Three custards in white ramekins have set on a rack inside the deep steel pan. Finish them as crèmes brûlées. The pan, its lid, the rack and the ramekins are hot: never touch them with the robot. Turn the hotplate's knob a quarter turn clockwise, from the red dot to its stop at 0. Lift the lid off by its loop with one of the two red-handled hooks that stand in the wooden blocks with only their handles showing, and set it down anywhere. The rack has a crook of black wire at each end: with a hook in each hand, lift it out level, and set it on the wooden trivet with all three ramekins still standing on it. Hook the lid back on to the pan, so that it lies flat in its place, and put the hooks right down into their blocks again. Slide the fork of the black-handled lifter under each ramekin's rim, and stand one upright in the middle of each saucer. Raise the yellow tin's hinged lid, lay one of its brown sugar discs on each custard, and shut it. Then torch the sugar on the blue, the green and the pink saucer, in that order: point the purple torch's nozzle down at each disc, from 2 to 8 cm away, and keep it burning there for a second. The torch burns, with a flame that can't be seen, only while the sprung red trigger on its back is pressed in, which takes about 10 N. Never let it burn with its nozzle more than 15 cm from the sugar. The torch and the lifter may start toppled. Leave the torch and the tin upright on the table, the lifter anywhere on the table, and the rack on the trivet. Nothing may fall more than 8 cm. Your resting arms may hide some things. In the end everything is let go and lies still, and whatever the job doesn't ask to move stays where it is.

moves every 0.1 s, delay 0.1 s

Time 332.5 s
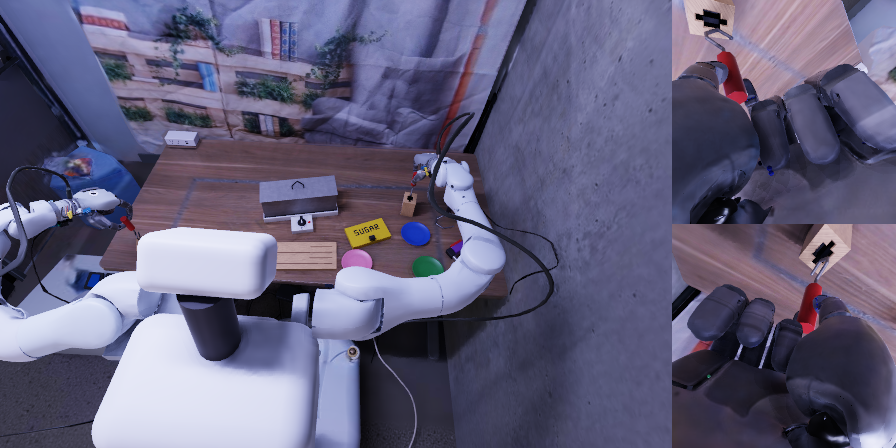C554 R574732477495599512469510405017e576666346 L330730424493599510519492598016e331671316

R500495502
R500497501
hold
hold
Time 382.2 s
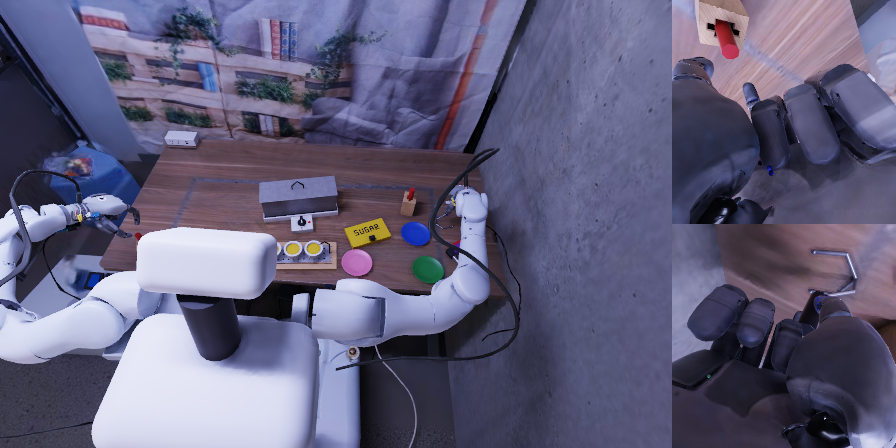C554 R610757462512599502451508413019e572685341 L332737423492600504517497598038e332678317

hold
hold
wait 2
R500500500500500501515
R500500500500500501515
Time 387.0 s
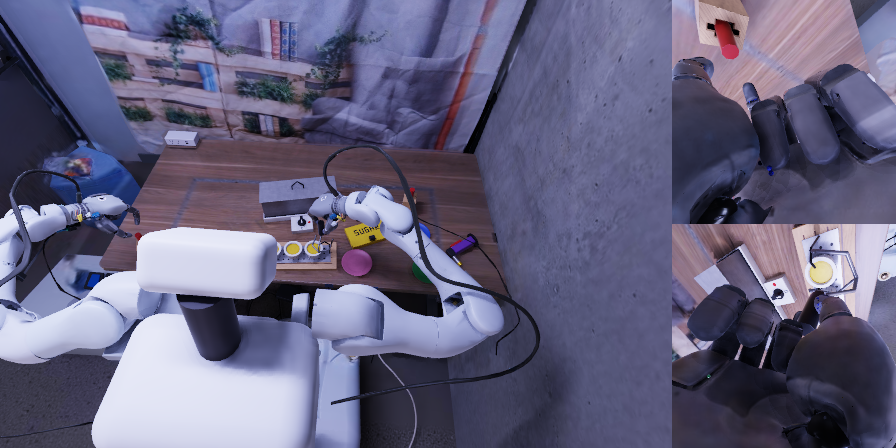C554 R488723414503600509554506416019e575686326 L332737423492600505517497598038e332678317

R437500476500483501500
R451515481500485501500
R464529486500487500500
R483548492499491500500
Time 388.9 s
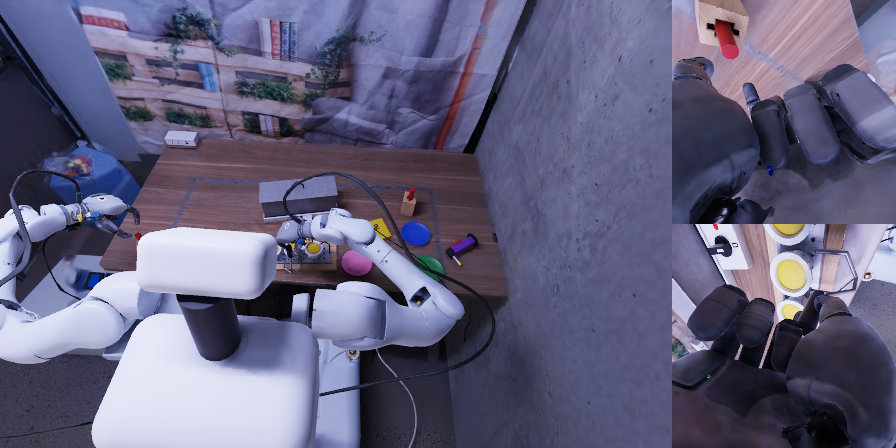C554 R463749411503599513574507433019e562702336 L332737423492600505517497598038e332678317

R501499525
R501498525
R500498521
R499498517
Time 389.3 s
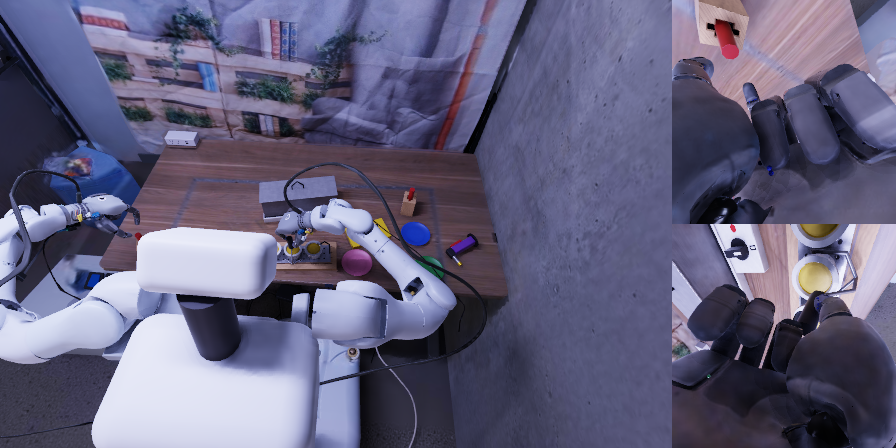C554 R464749420503599513573506432019e559702342 L332737423492600505517497598038e332678317

R500496509
R500492504
R500487501
R500483502
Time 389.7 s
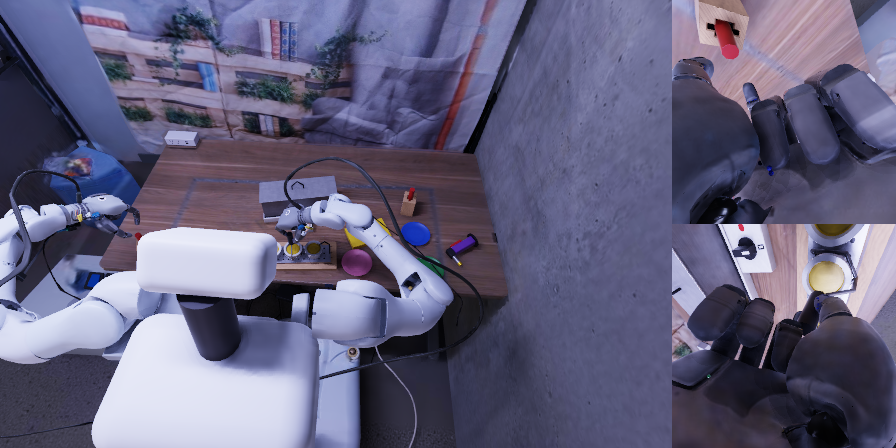C554 R463748422503599513573506432019e558702345 L332737423492600505517497598038e332678317

R501484503
R501487503
R501491502
R501494502
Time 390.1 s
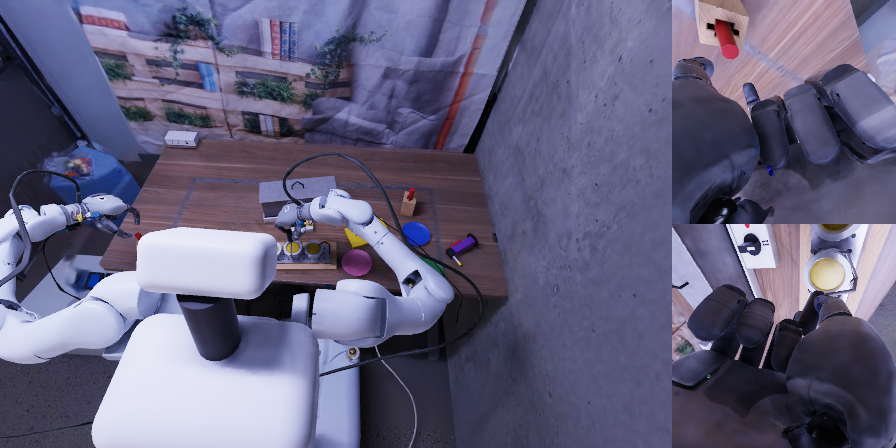C554 R463743422503599513574506433019e559701346 L332737423492600505517497598038e332678317

R501497502
R501497502
R500497502
R500497502
R501497502
R500497502
R500497502
R500497502
R501498502
R501498502
R500498501
R500498501
R500498501
R500498501
R500498501
R500498501
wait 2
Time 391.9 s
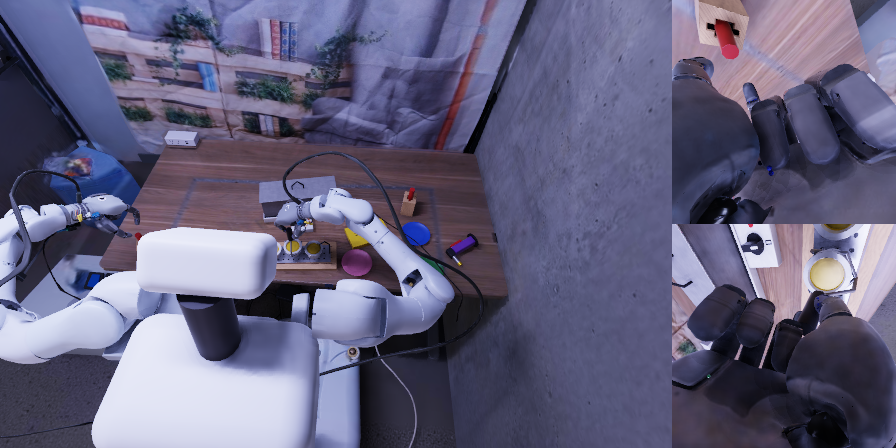C554 R463742423503599513573507432019e559700346 L332737423492600505517497598038e332678317

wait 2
R500495500
R500490500
R505480500
R509473500
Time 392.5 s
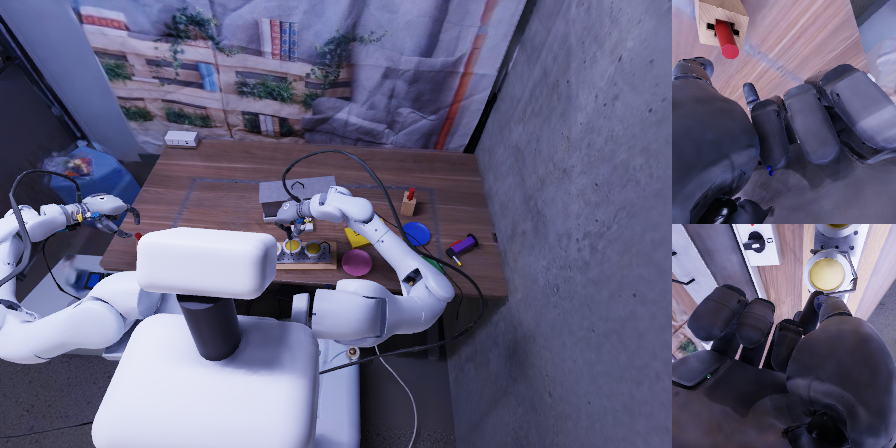C554 R463739422503599513574506433019e560699346 L332737423492600505517497598038e332678317

R523468500
R533468499
R543469498
R546470497
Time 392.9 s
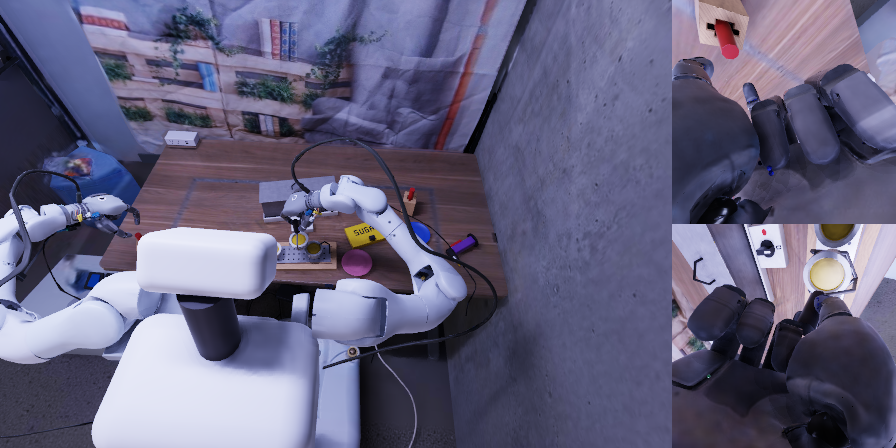C554 R472727421502599512574507433019e566693345 L332737423492600505517497598038e332678317

R549474496
R551478496
R553490496
R555501496
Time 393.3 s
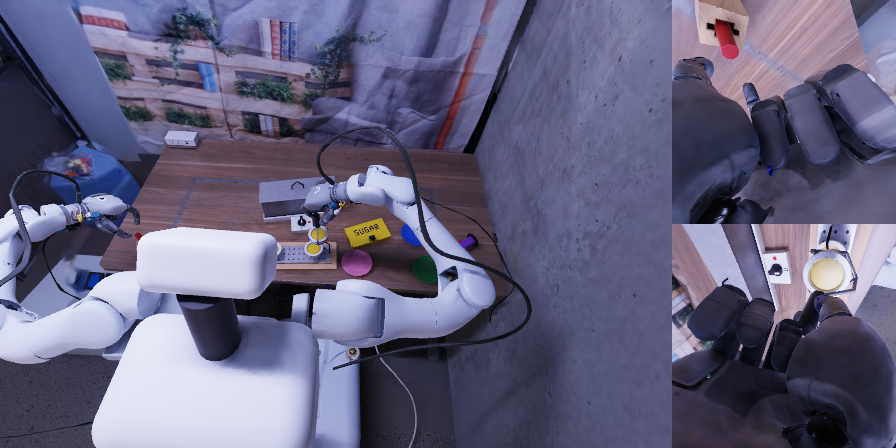C554 R490717418502599514574507433019e575681336 L332737423492600505517497598038e332678317

R552518494
R550528493
R546537492e497519477
R545540493e493529482
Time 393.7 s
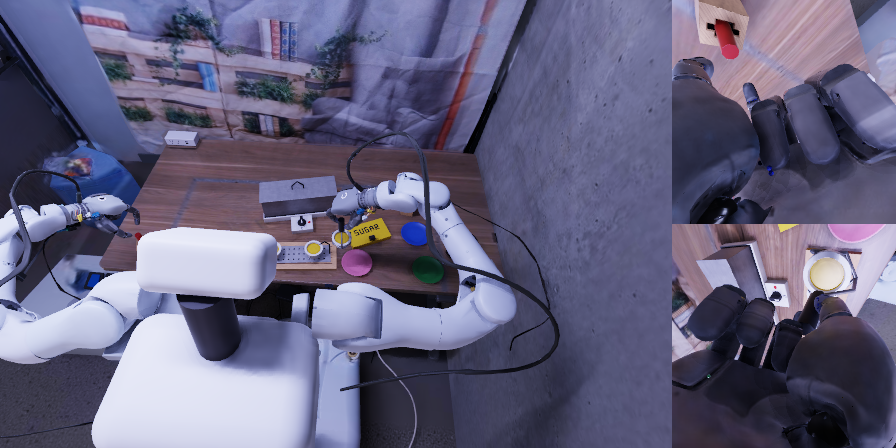C554 R509723416503599515574507434019e579676326 L332737423492600505517497598038e332678317

R540539494
R539536494
R529527495
R519519496
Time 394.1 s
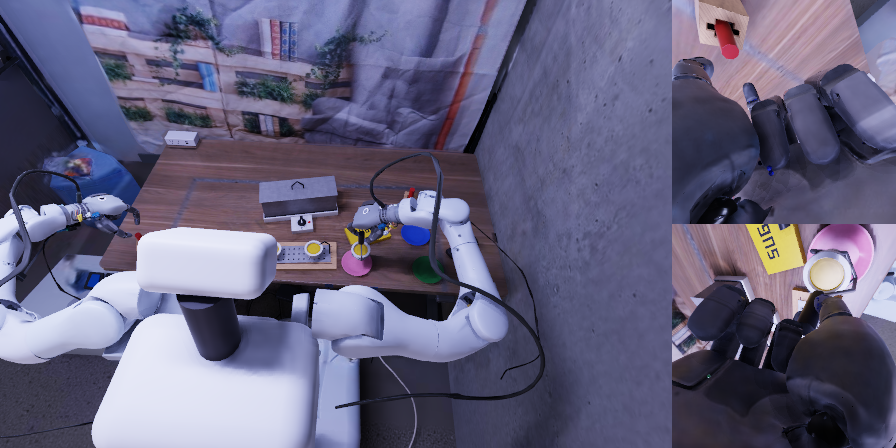C554 R524737414504599514574507433019e577684321 L332737423492600505517497598038e332678317

R509509498e502497496
R504504498e503494497
R502503498
R500503498
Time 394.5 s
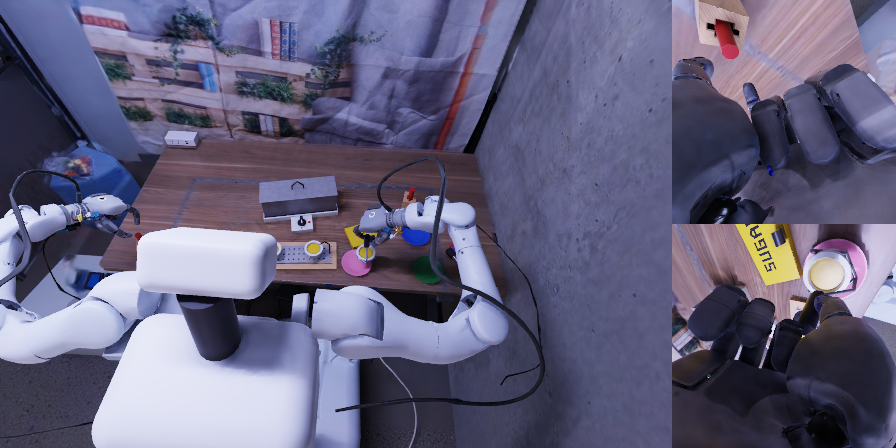C554 R528740414503599514573507433019e577685320 L332737423492600505517497598038e332678317

R500503498
R501503498
R501502498
R500502498
R500502499
R501502499
R501502499
R501502499
R501502499
R501502499
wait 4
R493506500
R486511501
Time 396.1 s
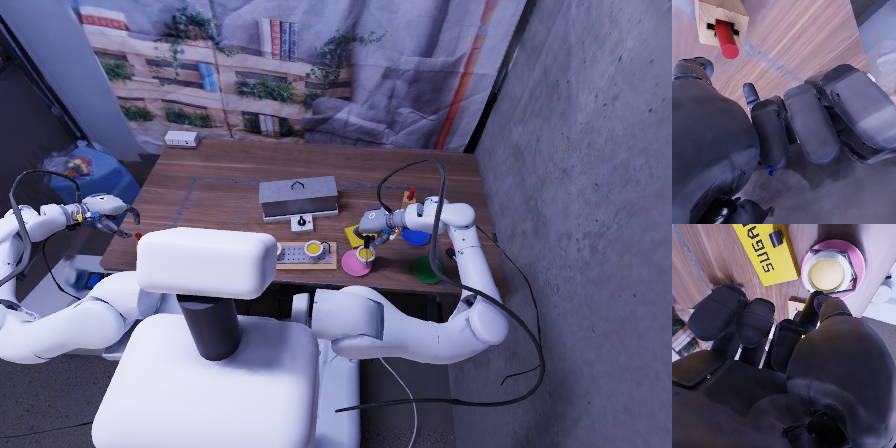C554 R528741414503599514573507432019e577685320 L332737423492600505517497598038e332678317

R480516500
R480518500e497507500
R487517501e499503499
R494517499
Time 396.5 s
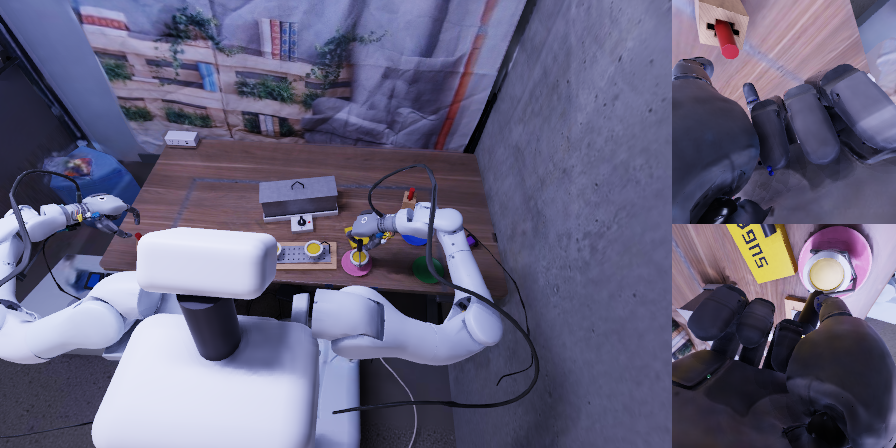C554 R522747414503599513573507432019e575688320 L332737423492600505517497598038e332678317

R499514500
R499511500
R499506496e503495495
R499502492e505490492
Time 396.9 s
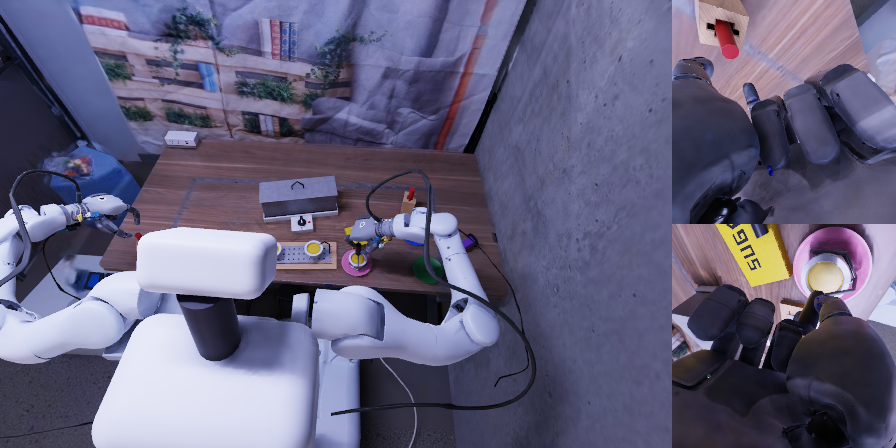C554 R521752414503599514573507432019e574690320 L332737423492600505517497598038e332678317

R500501481
R500501474
R500500469
R501500466
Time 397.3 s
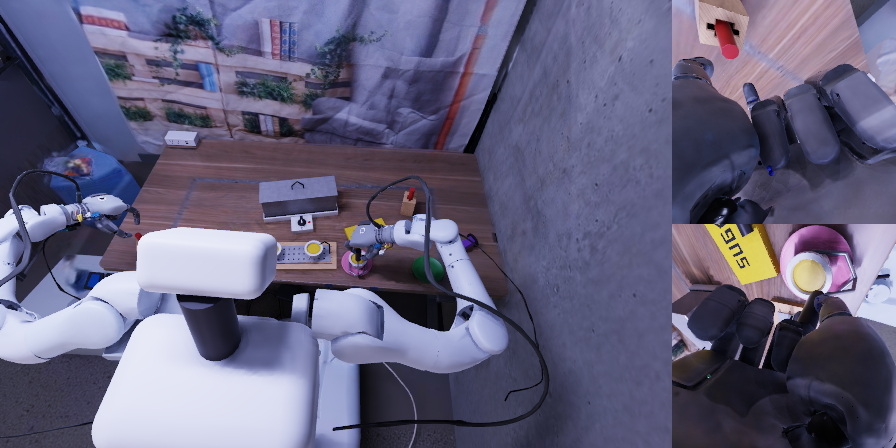C554 R521752407503599514573507433019e576687313 L332737423492600505517497598038e332678317

R501500472
R500500479
R500500490
R500500496
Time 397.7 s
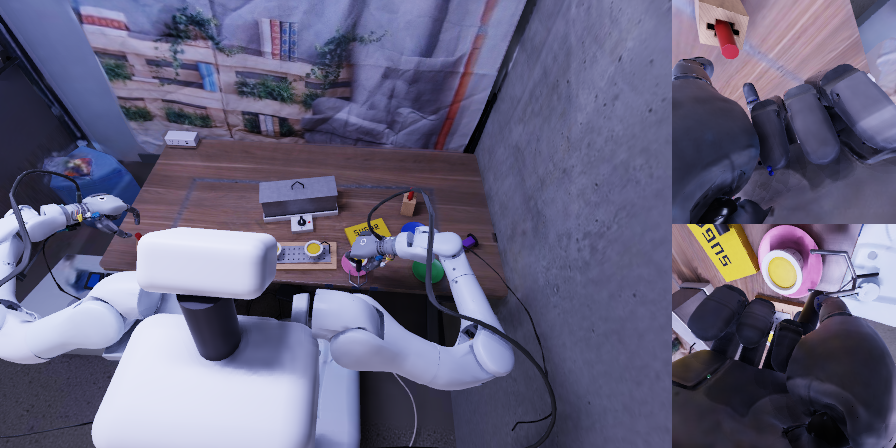C554 R521752398503599513573507432019e576686304 L332737423492600505517497598038e332678317

Re502496498
hold
hold
hold
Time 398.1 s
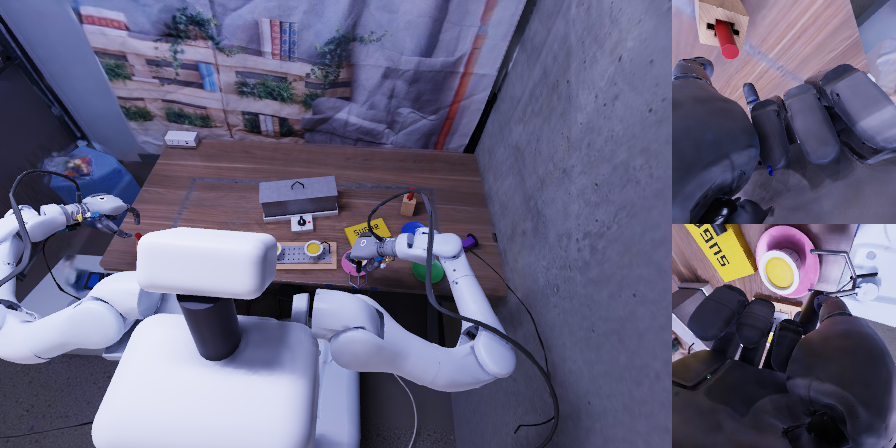C554 R521752397503599513573507432019e576686303 L332737423492600505517497598038e332678317

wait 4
R499495498
R497490497
R483483497
R469480499
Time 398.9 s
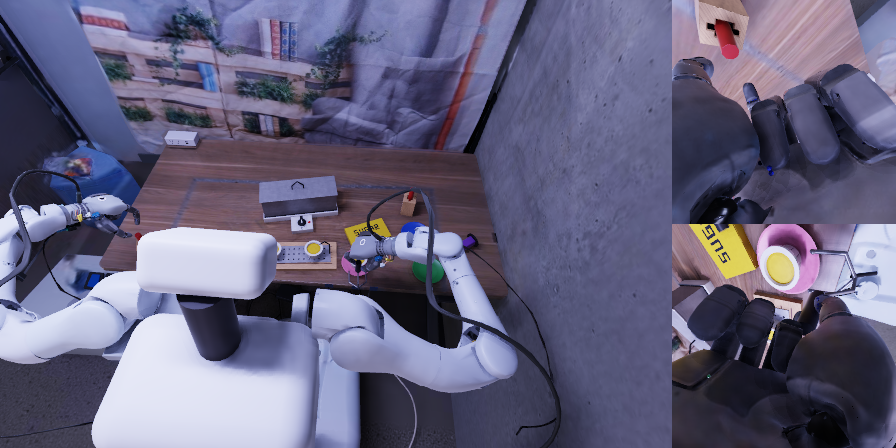C554 R520750397503599513573507432019e576684303 L332737423492600505517497598038e332678317

R451480501
R441484503
R433486503
R432489504e493519534
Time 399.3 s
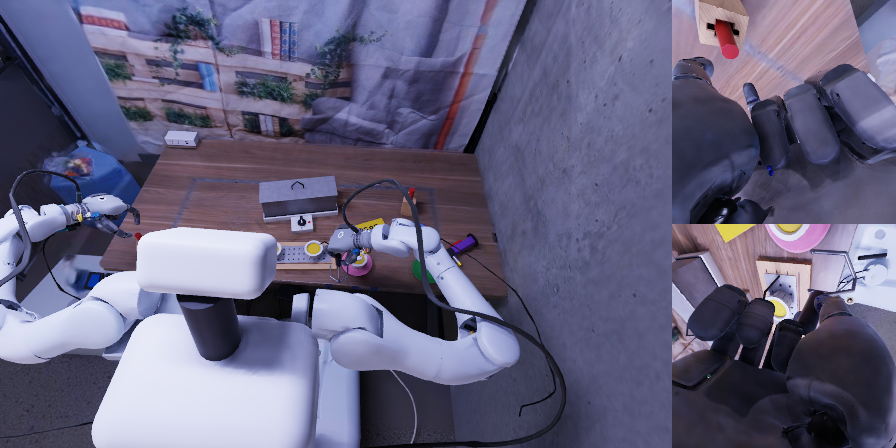C554 R501742398504599513572507431019e577683308 L332737423492600505517497598038e332678317

R431494504e485535538
R427496506501497502500
R428503505501497501500
R428508505
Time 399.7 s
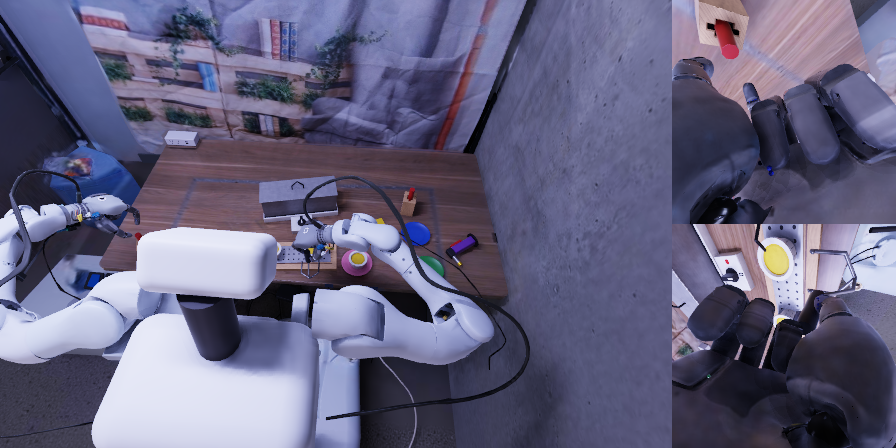C554 R476742401505599514573506431019e571695322 L332737423492600505517497598038e332678317

R430511503
R434513503
R450511501
R465507499
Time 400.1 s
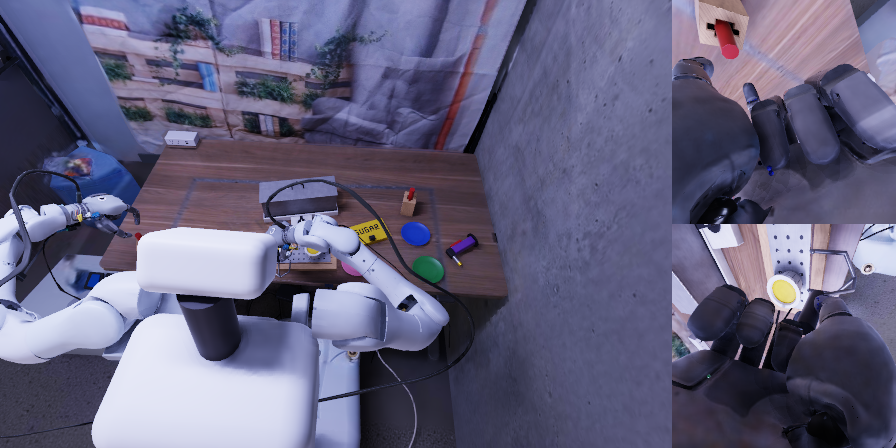C554 R452746404504599514573507432019e555710335 L332737423492600505517497598038e332678317

R484504500
R494502500
hold
hold
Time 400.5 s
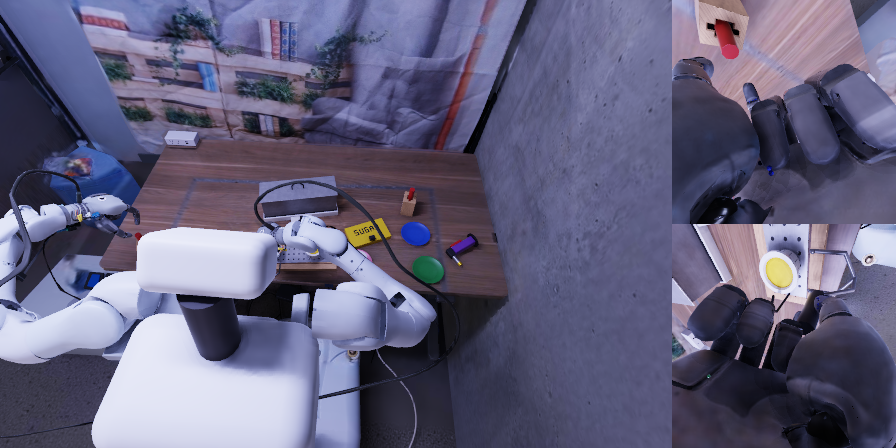C554 R445747404503599514574507433019e549713338 L332737423492600505517497598038e332678317

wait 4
R499501505
R499503510499501500500
R498503517
R497503521498501500500
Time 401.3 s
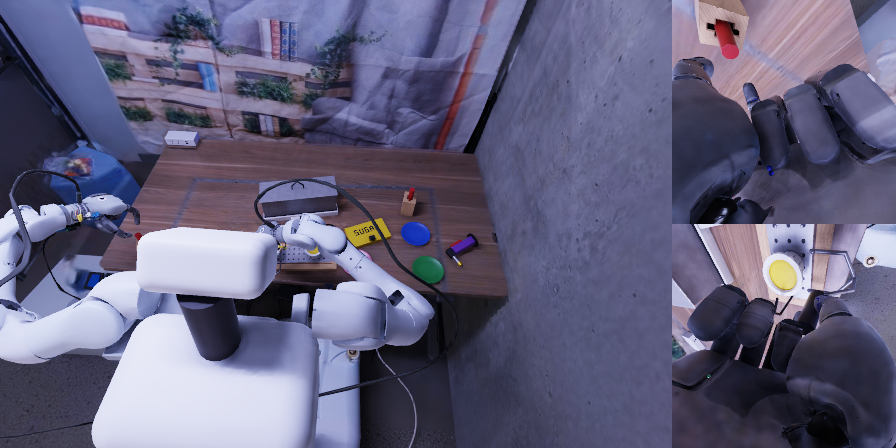C554 R445748406504599513573506432019e548713340 L332737423492600505517497598038e332678317

R498501524
R499499525
R499499524
R499499524
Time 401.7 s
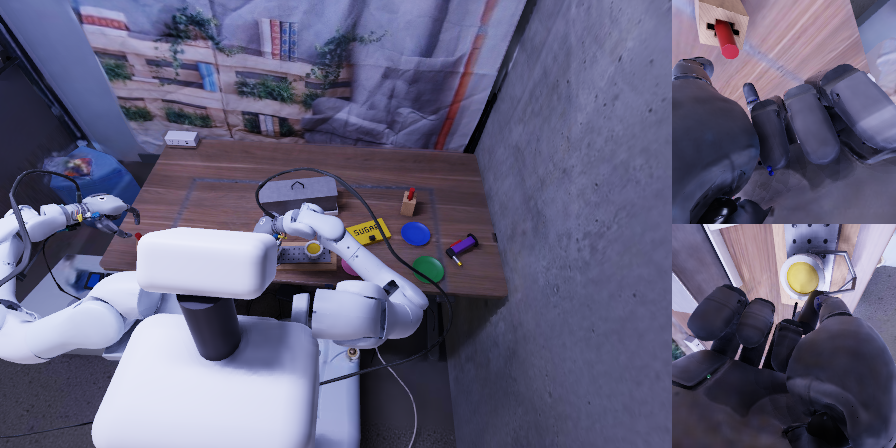C554 R445749415504599511573505432019e545712346 L332737423492600505517497598038e332678317

R499499519
R500499515
R499496507
R499493502
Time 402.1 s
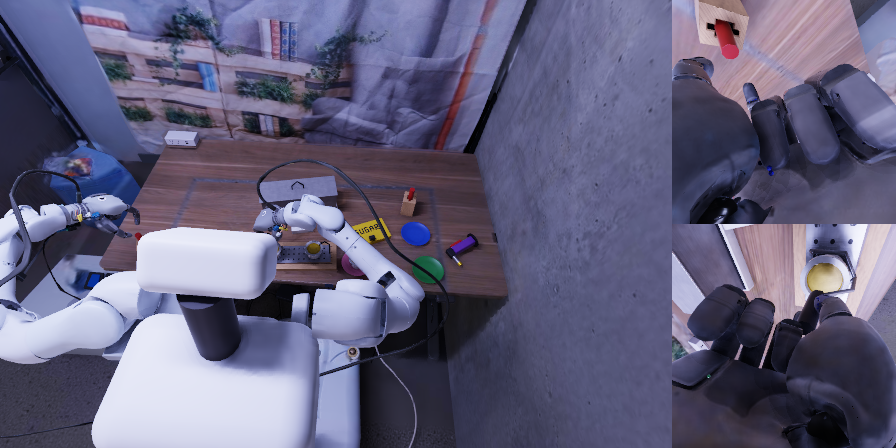C554 R445749422504599512573505432019e543710350 L332737423492600505517497598038e332678317

R499488500
R499483500
R499484501
R499487501
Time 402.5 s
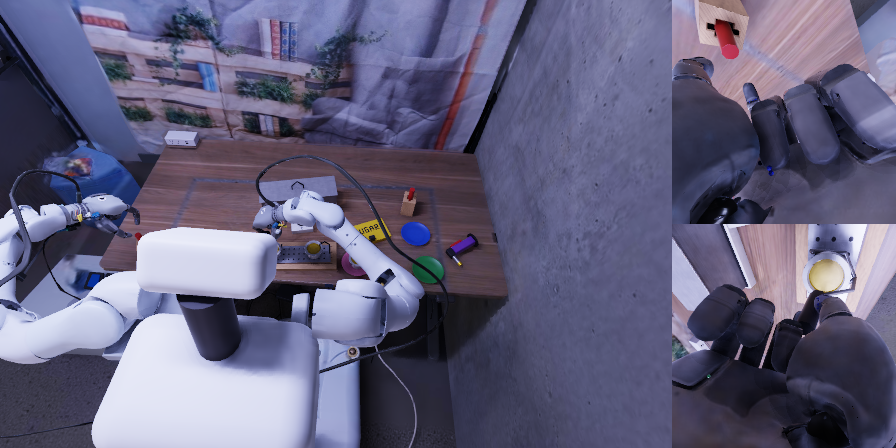C554 R445745422505599511573504432019e543709352 L332737423492600505517497598038e332678317

R499492501e505495504
R499494501e504495503
R500498500
hold
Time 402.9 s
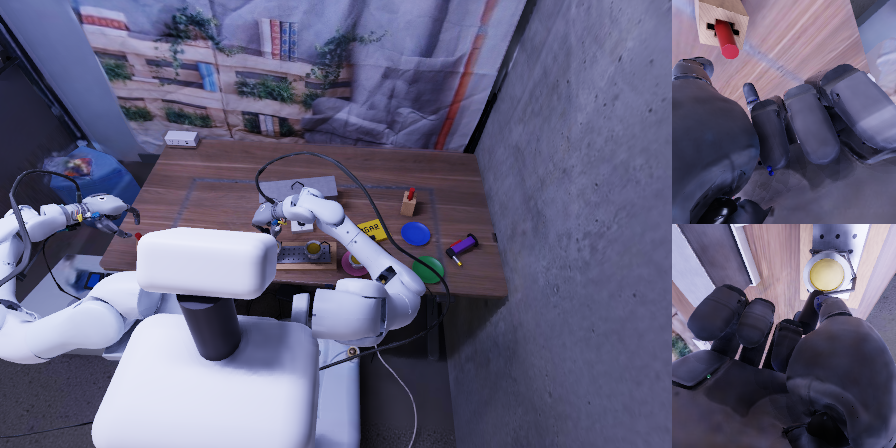C554 R445743423504599511573505431019e544708353 L332737423492600505517497598038e332678317

R499498499
R499498499
R499498499
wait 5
R503499501
R506499501
R512492501
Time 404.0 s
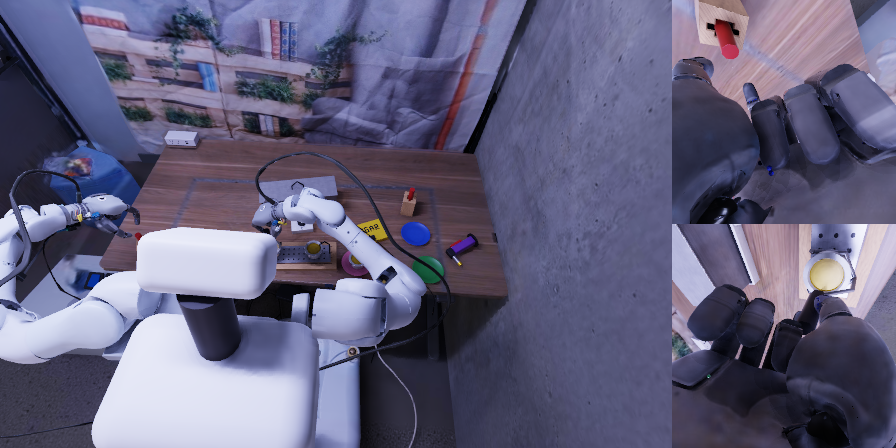C554 R445743422504599511573505432019e545707353 L332737423492600505517497598038e332678317

R515485500
R516473503
R515464505
R522459513502503500500e519476511
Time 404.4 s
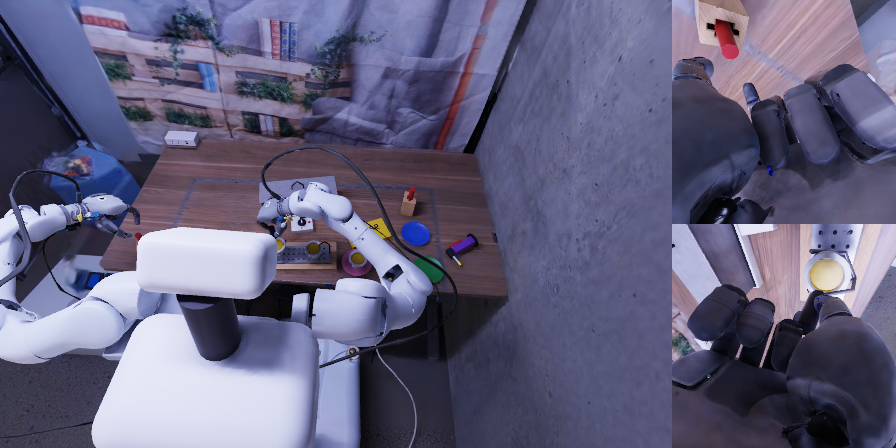C554 R450736422504599510573504432019e549704353 L332737423492600505517497598038e332678317

R530459518502505500500e524470510
R542468521502506499500
R548477519502507499500
R555489516501509499500
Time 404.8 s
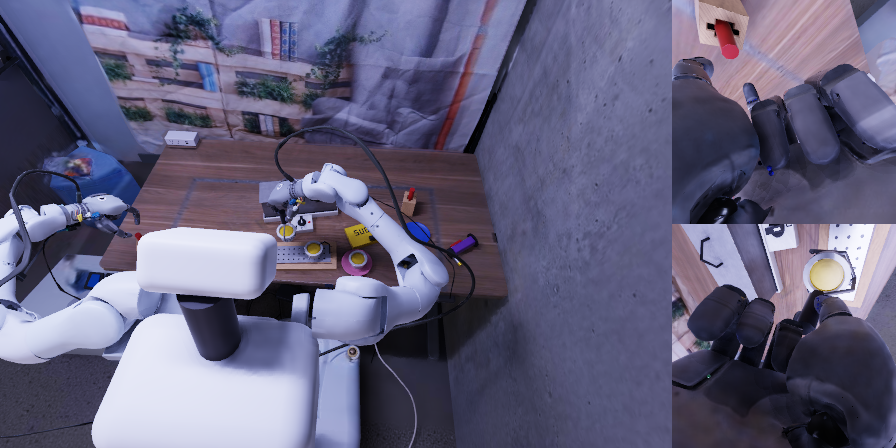C554 R463722427504599511569505428019e558695354 L332737423492600505517497598038e332678317

R558496512500509500500e533477474
R559501510500509500500e532476471
R562502510500509499500
R561503509500510499500
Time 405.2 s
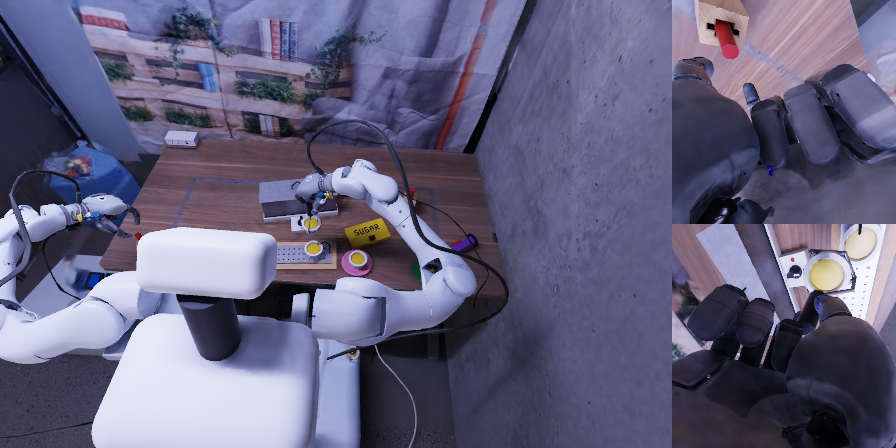C554 R484719431505599511561506421019e569687345 L332737423492600505517497598038e332678317

R562502510500510499500
R561502509499510499500
R562502510499510499500
R561503510500509500500
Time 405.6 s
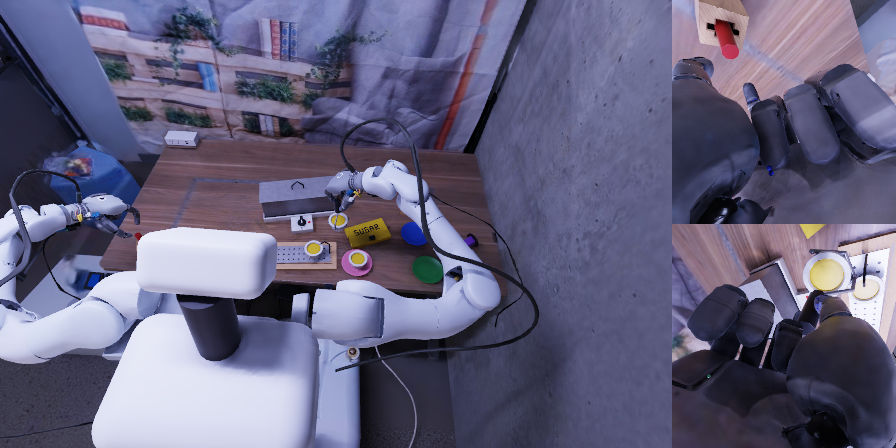C554 R507719435507599511550506414019e576679335 L332737423492600505517497598038e332678317

R561504509500509500500
R561510507499508499500e502502486
R560515506499507499500e499510490
R558519505499506501500
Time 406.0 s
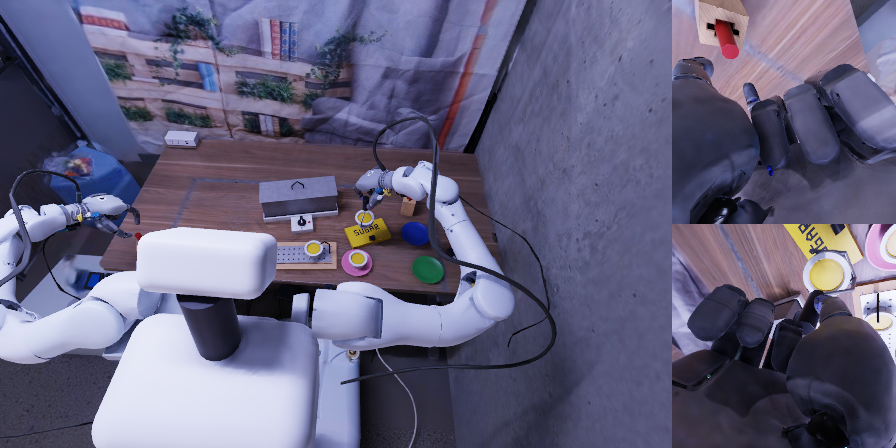C554 R529721438509599510542506409019e579675329 L332737423492600505517497598038e332678317

R558520505499505501500
R559522504499505500500
R559522504499505500500e496510504
R558522504500505500500e495511509
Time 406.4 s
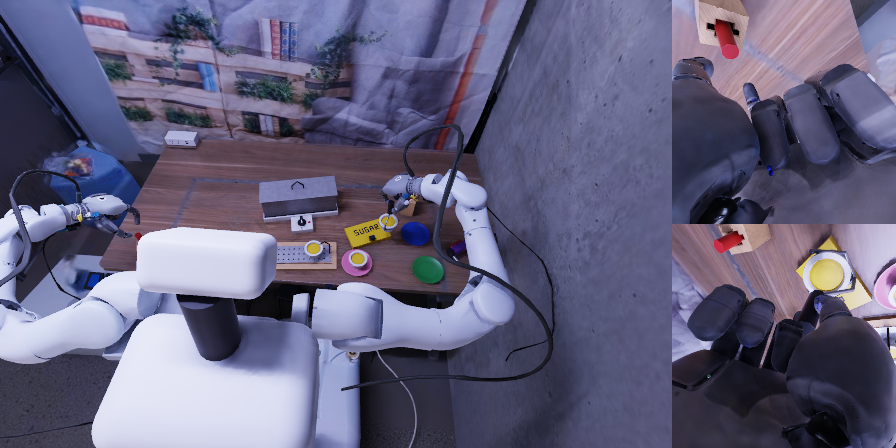C554 R551729440509599509537505407019e579677328 L332737423492600505517497598038e332678317

R556519506500505501500
R554517505500505501500
R552517506500504501500
R538513504500503501500
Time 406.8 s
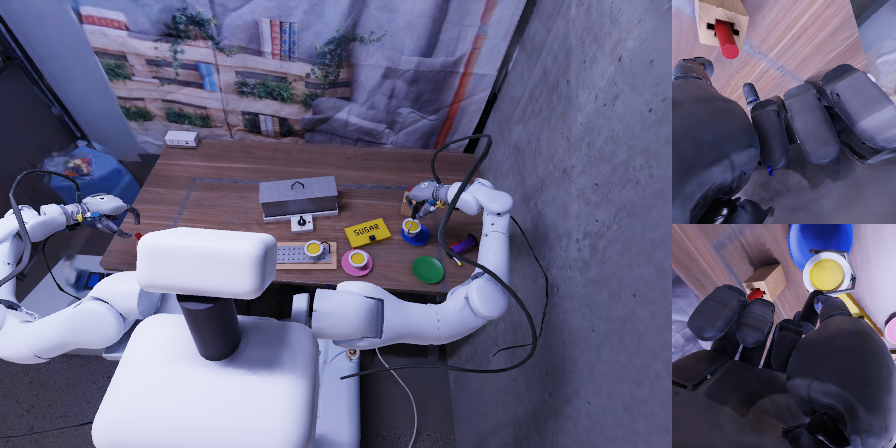C554 R573738441510599509532505405019e577679333 L332737423492600505517497598038e332678317

R526506504500503501500
R511501503
R504501501
hold
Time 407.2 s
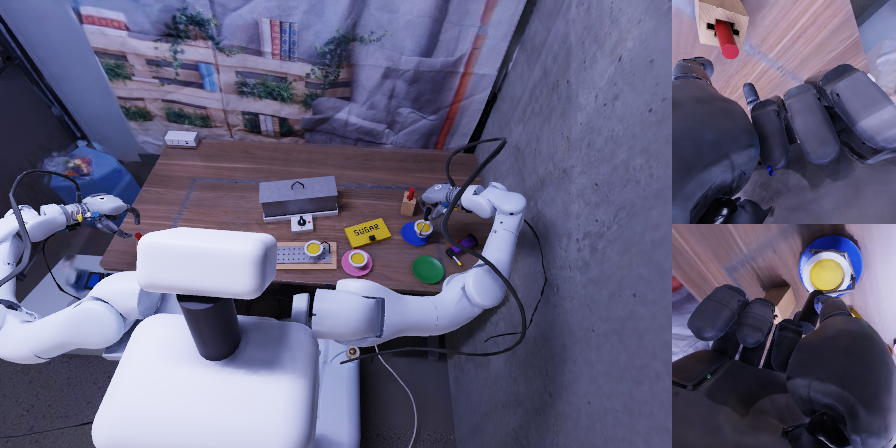C554 R582740442509599508529505404019e576678338 L332737423492600505517497598038e332678317

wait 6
R497506504
R493512509
R491517510
R491518510
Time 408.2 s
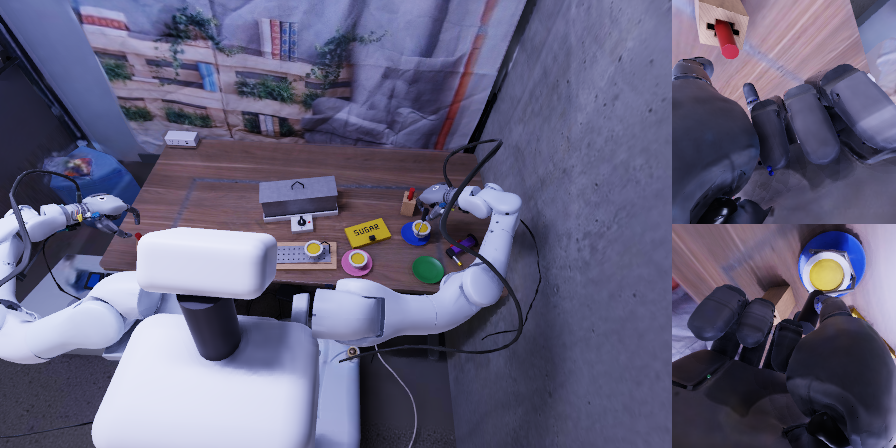C554 R580743444509599508529505404019e575679340 L332737423492600505517497598038e332678317

R495518506
R498517502e500499502
R501514500e501497500
R502513498
